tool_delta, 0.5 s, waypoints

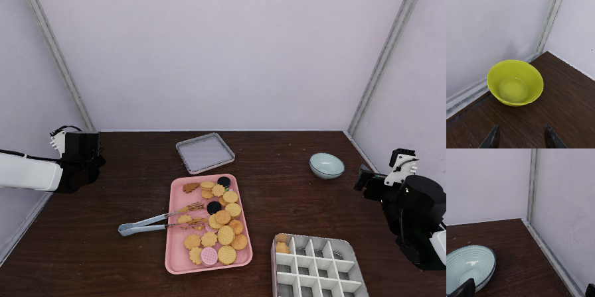R 435 433 430, 31 11 94, 95 -2 -31, 94. L -442 459 515, -58 39 72, 72 -18 67, 41. Camera 575, 0 63 78, 100 0 0

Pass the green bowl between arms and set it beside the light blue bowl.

L499499524543491464499
